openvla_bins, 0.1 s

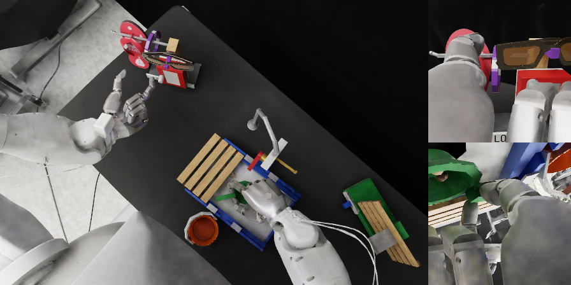R 52 152 912, -56 8 83, 13 99 -1, 12, tips -38 -89 191, -36 -107 191, -19 -80 96, 0 -82 92, 20 -87 81. L -203 -172 858, 35 -90 -26, 77 12 62, 68, tips -52 63 200, -51 142 200, -17 78 100, 1 80 93, 21 83 84. Camera 998, 0 -21 -98

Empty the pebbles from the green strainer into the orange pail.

126 128 123 126 127 129 0 128 128 128 128 128 128 128 128 128 128 128 128 128 128 128 128 128 128 128 128 128 188 128 128 128 128 128 128 128 128 128 128 128 128 128 128 128
